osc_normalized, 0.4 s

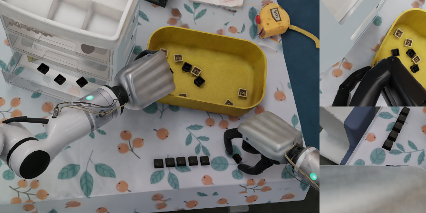R 270 -257 8, -25 51 -82, 87 49 3, 25, tips -11 98 112, -27 120 138, -27 80 81, -39 88 64, -56 85 55. L 426 -86 48, 38 -7 -92, 29 -94 19, 3, tips 1 100 105, 23 108 136, 24 80 83, 37 88 66, 53 88 56. Camera 2 9 866, 41 -13 -90, -7 -99 11

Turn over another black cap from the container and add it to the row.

[0.002, 0.008, 0.008, 0.398, 0.208, 0.018, 0.40, 0.000, 0.000, 0.000, 0.000, 0.000, 0.000, 0.000, 0.000, 0.000, 0.000, 0.000, 0.000, 0.000, 0.000, 0.000, 0.000, 0.000, 0.000, 0.000, 0.000, 0.000, 1.00, 0.000, 0.000, 0.000, 0.000, 0.000, 0.000, 0.000, 0.000, 0.000, 0.000, 0.000, 0.000, 0.000, 0.000, 0.000]
